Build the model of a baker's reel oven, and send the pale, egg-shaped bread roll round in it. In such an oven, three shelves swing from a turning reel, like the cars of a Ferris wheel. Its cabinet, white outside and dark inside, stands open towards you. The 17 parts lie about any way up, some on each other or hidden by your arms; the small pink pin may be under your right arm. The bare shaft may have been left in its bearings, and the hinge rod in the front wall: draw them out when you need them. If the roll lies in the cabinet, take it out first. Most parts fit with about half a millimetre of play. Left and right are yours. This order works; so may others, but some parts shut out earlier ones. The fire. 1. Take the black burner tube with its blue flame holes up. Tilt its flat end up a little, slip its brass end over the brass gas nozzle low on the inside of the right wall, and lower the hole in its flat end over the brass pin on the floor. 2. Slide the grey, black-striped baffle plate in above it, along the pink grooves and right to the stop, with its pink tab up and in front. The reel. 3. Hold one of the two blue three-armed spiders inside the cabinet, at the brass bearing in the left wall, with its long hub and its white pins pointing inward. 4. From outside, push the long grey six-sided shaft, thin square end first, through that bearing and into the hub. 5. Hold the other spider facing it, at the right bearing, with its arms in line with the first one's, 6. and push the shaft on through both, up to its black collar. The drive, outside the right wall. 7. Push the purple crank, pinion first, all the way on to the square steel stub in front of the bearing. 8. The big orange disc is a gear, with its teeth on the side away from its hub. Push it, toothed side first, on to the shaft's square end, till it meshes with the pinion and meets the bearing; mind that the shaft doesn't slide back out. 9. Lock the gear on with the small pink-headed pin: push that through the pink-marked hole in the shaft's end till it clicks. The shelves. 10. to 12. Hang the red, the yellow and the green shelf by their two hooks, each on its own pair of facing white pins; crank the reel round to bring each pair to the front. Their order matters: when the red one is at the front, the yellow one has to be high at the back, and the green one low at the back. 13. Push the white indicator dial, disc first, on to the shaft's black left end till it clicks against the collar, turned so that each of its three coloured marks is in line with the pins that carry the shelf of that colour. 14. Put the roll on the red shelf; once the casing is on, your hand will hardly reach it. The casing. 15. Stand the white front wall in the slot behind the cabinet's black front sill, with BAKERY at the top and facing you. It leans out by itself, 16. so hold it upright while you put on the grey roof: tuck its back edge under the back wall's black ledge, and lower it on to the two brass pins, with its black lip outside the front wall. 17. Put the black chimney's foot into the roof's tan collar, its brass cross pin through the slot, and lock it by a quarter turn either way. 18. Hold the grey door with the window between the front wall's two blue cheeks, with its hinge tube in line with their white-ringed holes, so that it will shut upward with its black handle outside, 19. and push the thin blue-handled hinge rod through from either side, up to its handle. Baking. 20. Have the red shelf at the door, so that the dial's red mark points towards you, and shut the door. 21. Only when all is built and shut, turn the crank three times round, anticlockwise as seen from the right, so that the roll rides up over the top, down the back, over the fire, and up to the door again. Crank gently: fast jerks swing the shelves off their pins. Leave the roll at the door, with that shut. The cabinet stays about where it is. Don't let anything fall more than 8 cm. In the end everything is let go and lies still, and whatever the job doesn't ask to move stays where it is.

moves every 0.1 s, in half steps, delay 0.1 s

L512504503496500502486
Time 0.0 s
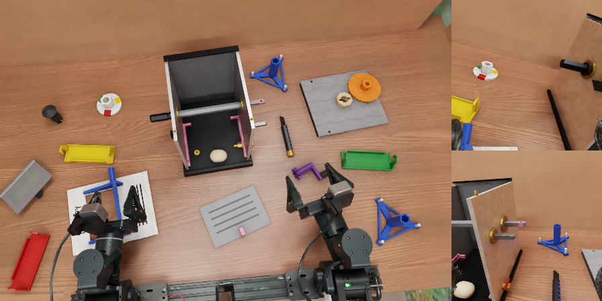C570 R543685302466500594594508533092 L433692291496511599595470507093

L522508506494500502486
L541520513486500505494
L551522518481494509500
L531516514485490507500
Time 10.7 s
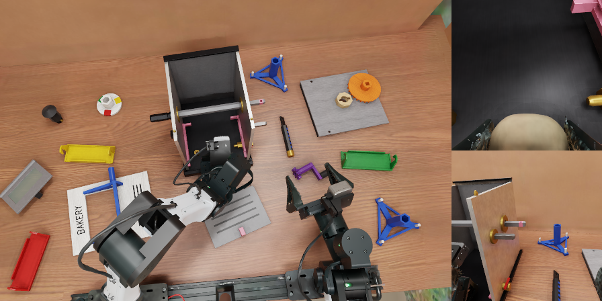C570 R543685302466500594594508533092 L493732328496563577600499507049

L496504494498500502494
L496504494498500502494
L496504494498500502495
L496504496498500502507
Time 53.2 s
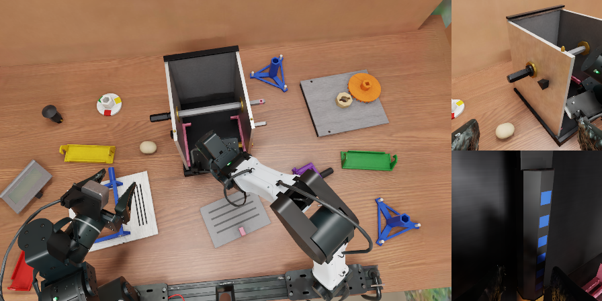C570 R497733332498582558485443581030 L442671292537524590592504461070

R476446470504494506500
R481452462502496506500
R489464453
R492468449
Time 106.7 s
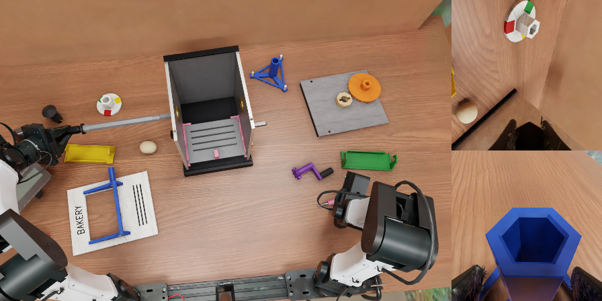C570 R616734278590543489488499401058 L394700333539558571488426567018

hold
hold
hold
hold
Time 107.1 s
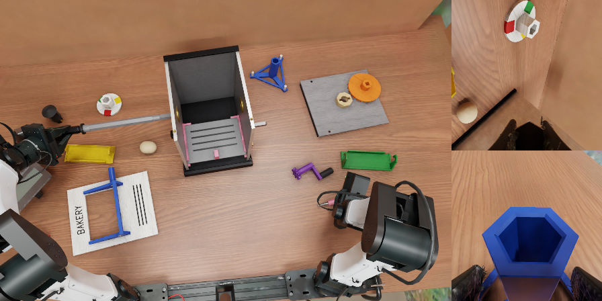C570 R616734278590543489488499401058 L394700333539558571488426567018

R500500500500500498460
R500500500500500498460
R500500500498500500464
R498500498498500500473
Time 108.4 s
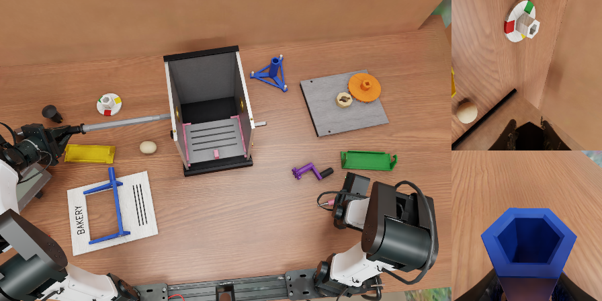C570 R616734277590542489488498401029 L394700333539558571488426567018

R497462516508496499490
R487450537516490497490
R476448554522484498490
R460452575532478498490
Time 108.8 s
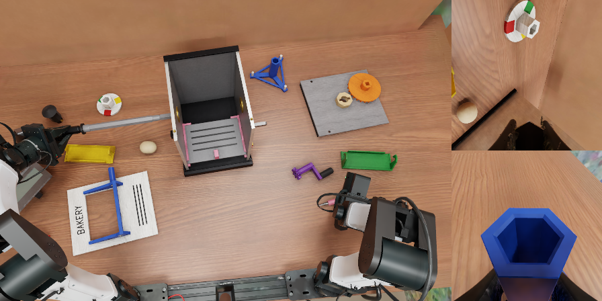C570 R614729277590543490491496400029 L394700333539558571488426567018

R454458585540474499490
R461468571536480501490
R457470567536480503490
R447468568538478505490
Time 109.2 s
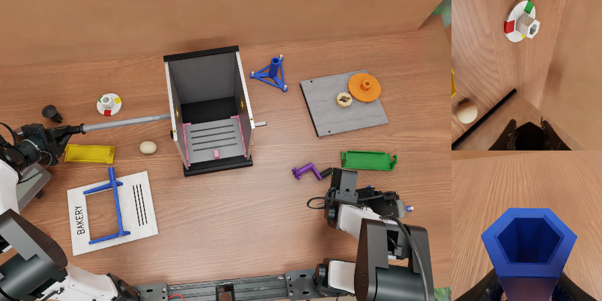C570 R607725287590543508505508400029 L394700333539558571488426567018

R451470563534480504490
R446470558536480507490
R438470560535476509490
R444470554533480510490
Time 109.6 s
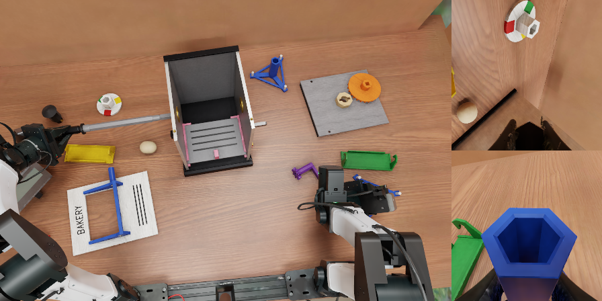C570 R599722295587542525517521404029 L394700333539558571488426567018

R438472548533480512490
R430470549533476514490
R437470544531480512490
R433470539531478514490
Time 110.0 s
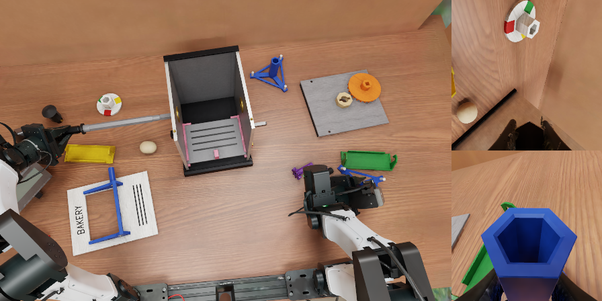C570 R589719302581542542529534410029 L394700333539558571488426567018

R425470539531476518490
R433472533529480516490
R430472527527478520490
R422470526528476522490
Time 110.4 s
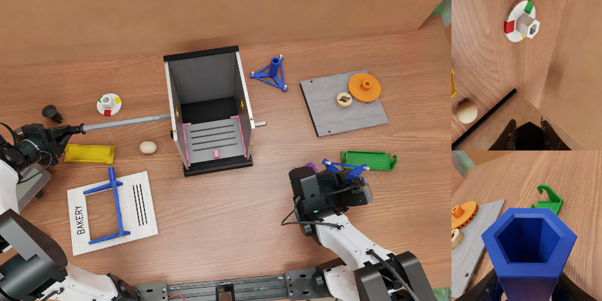C570 R579716306572541556538545419029 L394700333539558571488426567018

R430470523527478520490
R427474517524478522490
R419472514524476524490
R429474511522478524490
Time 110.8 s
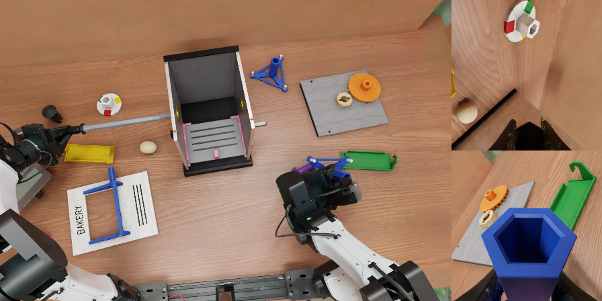C570 R568713309560539569544556430029 L394700333539558571488426567019

R427474507520478526490
R420472502520474528490
R430476501518478523490
R428476495516478525490
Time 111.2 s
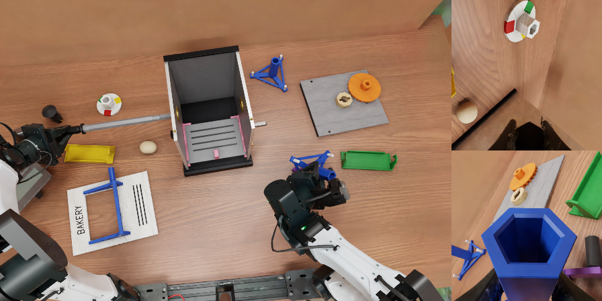C570 R556709310546538580547567442029 L394700333539558571488426567019

R422476490516474527490
R432476491514478527490
R431476485512476529490
R423476480512474531490
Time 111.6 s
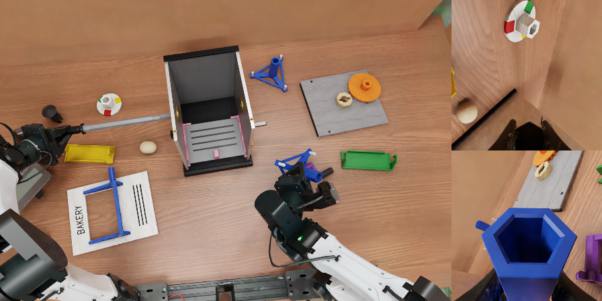C570 R545706309531536588546575453029 L394700333539558571488426567019

R435480481510478527490
R435480477508476529490
R428476471508472531490
R438480473506476529490
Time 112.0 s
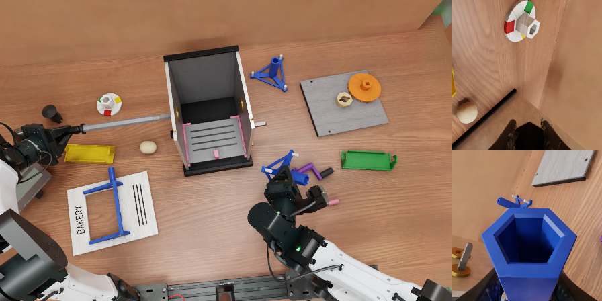C570 R534703306515534593543582463029 L394700333539558571488426567019

R436484469504476528490
R430484465504472530490
R440484472504478528490
R435488477502476530490
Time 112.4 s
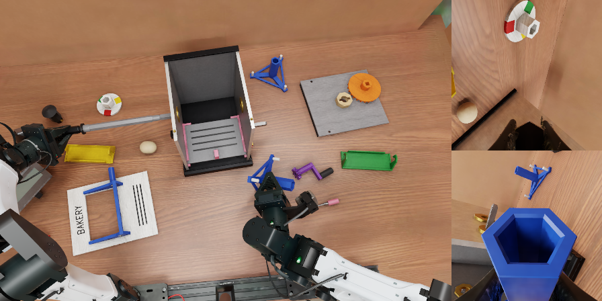C570 R524700301497532595537588471029 L394700333539558571488426567019

R423492480500474532490
R431498481498476524490
R427506487496474522490
R416504494496472528490
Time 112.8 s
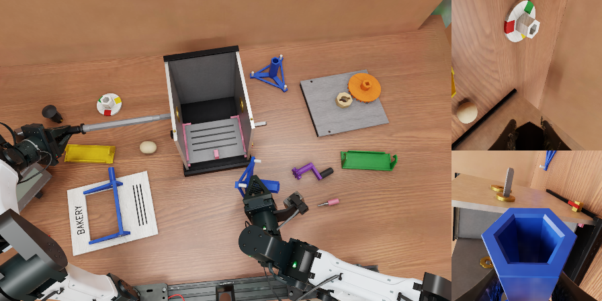C570 R513698299482529594526594477029 L394700333539558571488426567019

R422510492494472522490
R417512490496468522490
R406506491498464526490
R423510488499468518490
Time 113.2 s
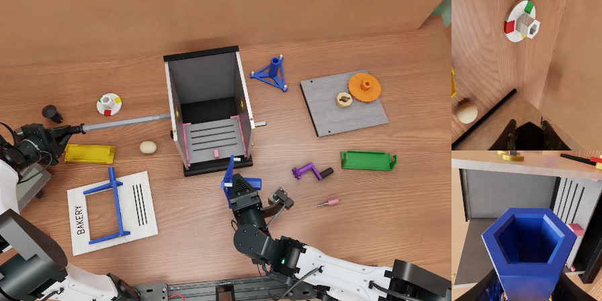C570 R501698300468524592513597480029 L394700333539558571488426567019

R424512492499466514490
R420504498503466518490
R419504512501468514490
R424502527501472510490
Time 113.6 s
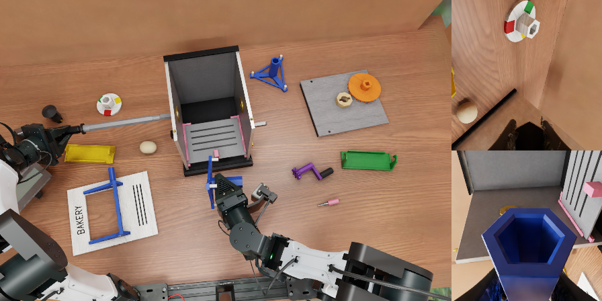C570 R490701300453519586506598481029 L394700333539558571488426567019

R428482547503480510490
R432478557503484508490
R442476558504486506490
R448476556504486506490
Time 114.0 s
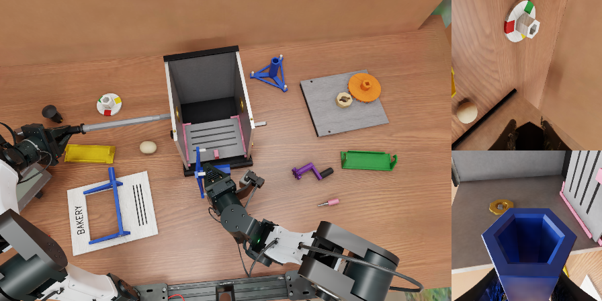C570 R483703309449519584505598481029 L394700333539558571488426567019

R454476549504488506490
R459478545504488506490
R463482541504488504490
R467484542504490504490
